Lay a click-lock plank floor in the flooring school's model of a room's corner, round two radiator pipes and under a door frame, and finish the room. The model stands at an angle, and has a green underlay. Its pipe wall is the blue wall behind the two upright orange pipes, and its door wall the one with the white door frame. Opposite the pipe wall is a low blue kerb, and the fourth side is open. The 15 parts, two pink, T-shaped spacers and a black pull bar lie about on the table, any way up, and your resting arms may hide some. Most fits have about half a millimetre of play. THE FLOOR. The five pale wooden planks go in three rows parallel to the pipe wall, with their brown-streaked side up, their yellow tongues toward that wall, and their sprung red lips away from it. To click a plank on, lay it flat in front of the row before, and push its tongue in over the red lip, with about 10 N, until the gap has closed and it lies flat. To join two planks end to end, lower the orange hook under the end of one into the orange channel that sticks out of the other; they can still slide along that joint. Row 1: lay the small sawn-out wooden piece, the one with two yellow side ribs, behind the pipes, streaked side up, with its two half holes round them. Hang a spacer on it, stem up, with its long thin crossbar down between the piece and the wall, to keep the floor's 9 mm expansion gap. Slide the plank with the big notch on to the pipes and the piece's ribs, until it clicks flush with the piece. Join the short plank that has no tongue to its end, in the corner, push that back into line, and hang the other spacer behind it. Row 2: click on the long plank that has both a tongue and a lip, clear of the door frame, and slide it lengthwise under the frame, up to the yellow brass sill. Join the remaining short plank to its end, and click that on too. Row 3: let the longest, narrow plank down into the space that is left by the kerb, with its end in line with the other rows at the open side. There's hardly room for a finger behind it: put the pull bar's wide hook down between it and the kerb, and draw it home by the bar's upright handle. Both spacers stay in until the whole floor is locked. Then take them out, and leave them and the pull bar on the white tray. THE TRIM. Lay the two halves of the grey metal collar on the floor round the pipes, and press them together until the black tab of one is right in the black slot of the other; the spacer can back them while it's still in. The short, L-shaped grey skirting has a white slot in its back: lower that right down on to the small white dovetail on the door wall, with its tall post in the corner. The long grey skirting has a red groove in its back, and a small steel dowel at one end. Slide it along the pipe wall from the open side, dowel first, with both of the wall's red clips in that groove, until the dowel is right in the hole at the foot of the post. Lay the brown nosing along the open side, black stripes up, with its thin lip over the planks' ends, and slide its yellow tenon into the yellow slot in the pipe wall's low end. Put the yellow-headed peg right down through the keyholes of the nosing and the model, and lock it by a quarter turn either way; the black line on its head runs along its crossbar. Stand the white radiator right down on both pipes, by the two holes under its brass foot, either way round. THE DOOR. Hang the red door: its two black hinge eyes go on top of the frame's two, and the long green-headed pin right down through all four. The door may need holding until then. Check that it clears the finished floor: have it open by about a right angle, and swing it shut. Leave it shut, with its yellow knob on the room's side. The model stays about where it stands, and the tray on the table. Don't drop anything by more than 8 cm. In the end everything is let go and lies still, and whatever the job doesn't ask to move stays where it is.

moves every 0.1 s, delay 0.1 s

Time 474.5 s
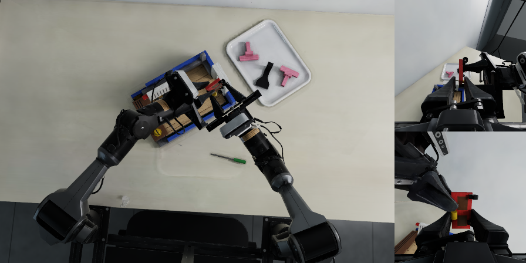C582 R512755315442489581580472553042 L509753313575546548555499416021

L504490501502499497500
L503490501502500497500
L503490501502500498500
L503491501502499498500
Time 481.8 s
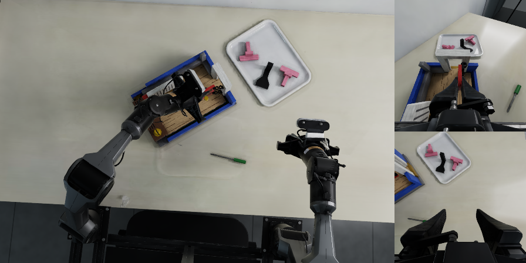C582 R576792285503590543600501491069 L507802322566566537550499413007

R501508494496500500500 L501503501
R501507495497500500500 L501503501
R501506495497500500500 L501503501
R501506495497500500500 L501503501
R501507495497500500500 L501503501
R501507495497500500500 L501503501
R501506495497500500500 L501502501
R501506495497500500500
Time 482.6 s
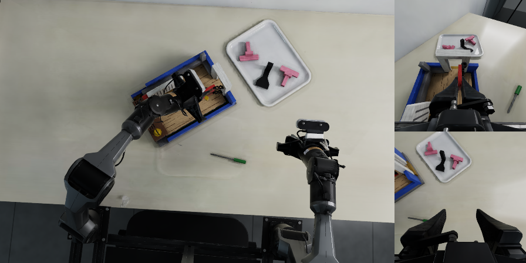C582 R576793284503591542600501491069 L508803323565566537550499413007

R501506496497500500500
R501506496497500500500
R501506495497501500500
R501506495497501500500 L504506503
R501506495497500500500 L508511506
R501506496497500500500 L509511506
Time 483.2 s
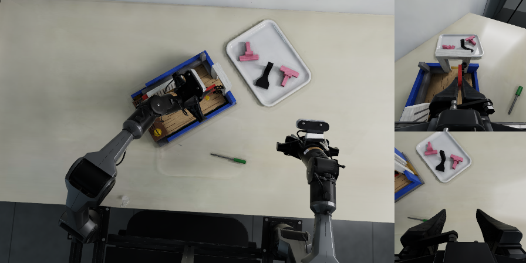C582 R576793284503591542600501491069 L509804324566566537550499414007

R501506496497500500500 L507509504
R501506495497501500500 L504504502
R501506495497501500500 L502501501
R501506495497501501500
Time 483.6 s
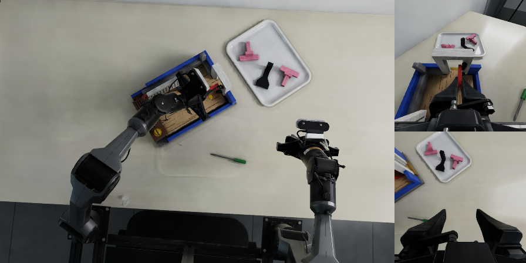C582 R576793284503591542600501491069 L511806325565566537550499414007

R501506496497500500500
R501506495497500500500
R501506495497500500500
R501506496497500500500
R501506495497500500500
R501506495497500500500
R501506496497500500500
R501506496497500500500
R501506495497500500500
R501506495497500500500
R497501496495505504460
R492495496494511508460
R481498496489524517465
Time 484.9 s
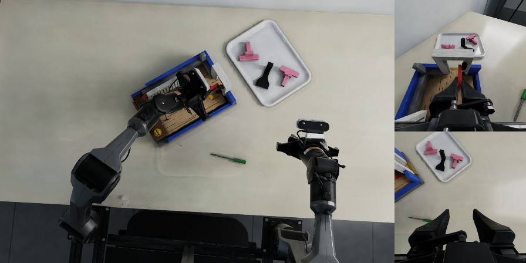C582 R575792284502592540599503487036 L511806325565566537550499413007

R471504496486534524484
R462515493480544528495
R457522490476550529500
R455527488472554526500
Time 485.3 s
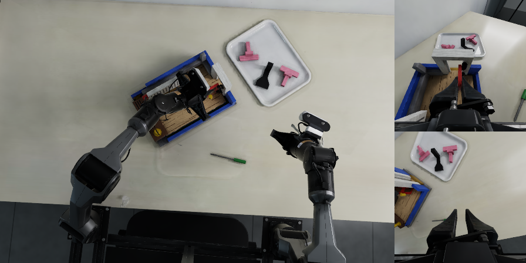C582 R564795283490596526580523445020 L511806325565566537550499413007

R454529486469556523500
R455531483467555518500
R457532481466554514500
R462531480468549509500
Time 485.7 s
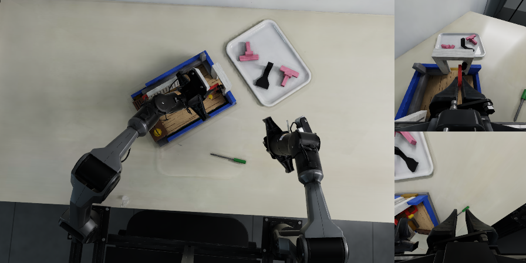C582 R551803281478597507534514407020 L511806325565566537550499413007

R466531479469544505500
R473531478473535502500
R479532478477529501500
R487527482484519500500
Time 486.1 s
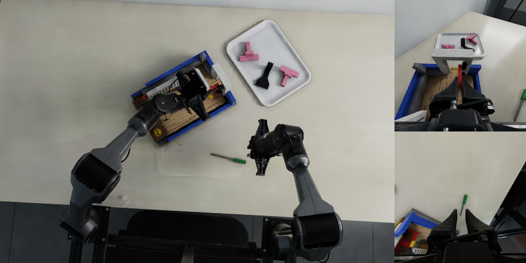C582 R540812276471595490488485402020 L511806325565566537550499413007

R493522486489511499500
R497514490494505499500
R499508492495502499500
R500505492496501499500
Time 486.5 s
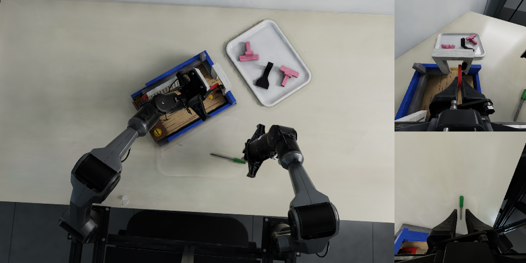C582 R538818274469594485476477406020 L511806325565566537550499413007

R500504492496501499500
R500504492496501500500
R501504492496501500500
R501504492496501500500
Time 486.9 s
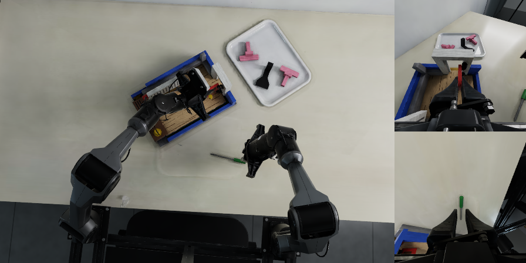C582 R537818274469594485476477406020 L511806325565566537550499413007

R501504492496500499500
R501504492497500499500
R501504492497500499500
R501504492496501499500
R501504492496500499500
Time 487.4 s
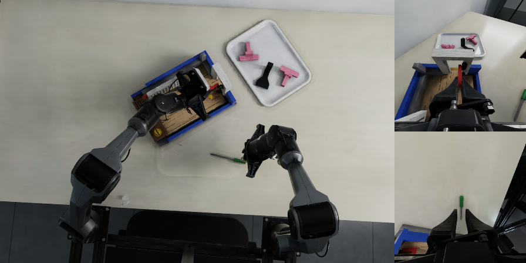C582 R537818274469594485475477406020 L511806325565566537550499413007

R501504492496500499500
R501504492496500500500
R501504492496500499500
R501504492496500499500
R501503492496500500500
R502503492496500499500
R502503492496500499500
R501503492496500500500
R501503492496500499500
R501503492496500499500
R501503492496500500500
R502503492496500499500
R501503492497500499500
R501504492496500500500
R502503492496500499500
R502503492496500499500
R501503492496500499500
R501503492496500500500
R502503492496500499500
R502503492497500499500
R501503492496500500500
R502504492496500500500
R501503492496500499500
R501503492496500499500
R501503492496500499500
R501503492496500500500
R500511491496500500500
R500518491497500499500
R499521490497500499500
R499520490497499500500
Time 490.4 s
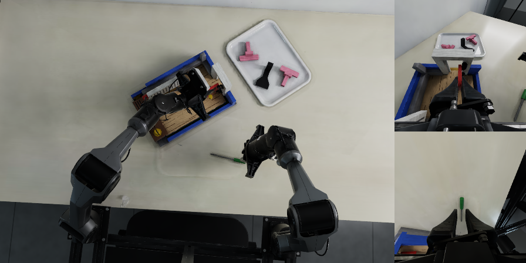C582 R537822274469594485474477406020 L511806325565566537550499413007

R499514491497499500500
R499512492497499500500
R499511491497500500500
R499512491496500500500
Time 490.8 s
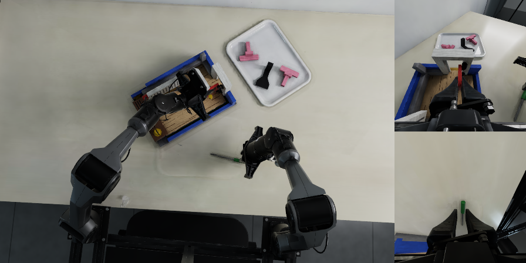C582 R537825274469594486475477406020 L511806325565566537550499413007

R499513490496499500500
R499513490496499499500
R500511490497499499500
R500507491497500500500
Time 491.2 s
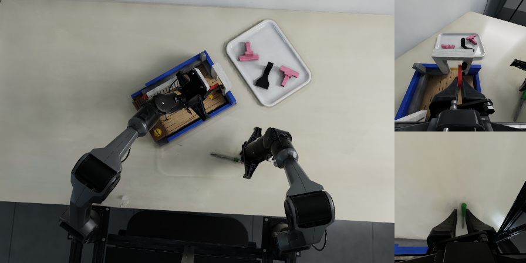C582 R536827274469594485475477406020 L511806325565566537550499413007

R500505491497500500500
R501504491496500500500
R501504491496499500500
R501504491496499500500
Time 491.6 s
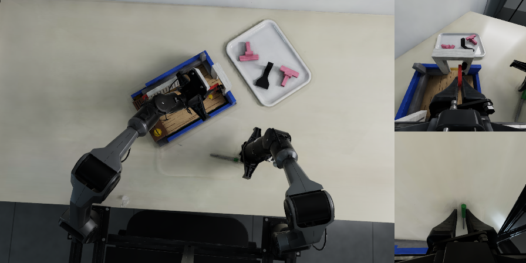C582 R536828273469594486475477406020 L511806325565566537550499413007

R501504491496499500500
R501504491496500500500
R500503491496500500500
R500503491496500500500
R501503491496499499500
R501503491496500499500
R501503491496500500500
R501503491497499500500
R501503491497499499500
R501503491496500499500
R501503491496500500500
R502503491496500500500
R501503491497500499500
R501503491496500499500
R501503491496500500500
R501503491496500500500
R501503491497499499500
R501503491496500499500
R502503491496500500500
R502503492497500500500
R501503491496500500500
R501503491496500499500
R501503491496500499500
R501503491496500500500
R502503491496500500500
R501503491497499499500
R501503491496500499500
R501503491496500500500
R502504489496500500500
R503505486496500499500
R502505486496500499500
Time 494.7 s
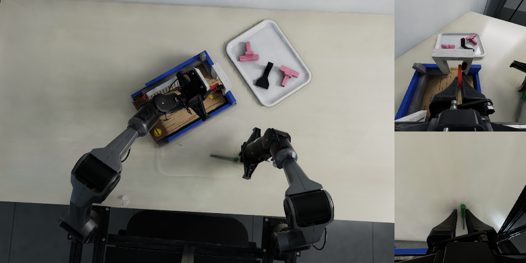C582 R536829273469594485475476406020 L511806325565566537550499413007

R502504488497500500500
R501503491
R501502492
R501502492
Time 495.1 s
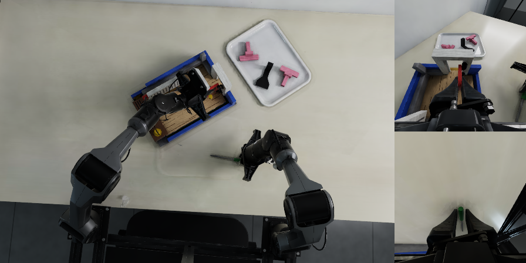C582 R536829272469594484475476406020 L511806325565566537550499413007

R501502492
R501502492
R501502491
R501502492
R501502493
R501502493
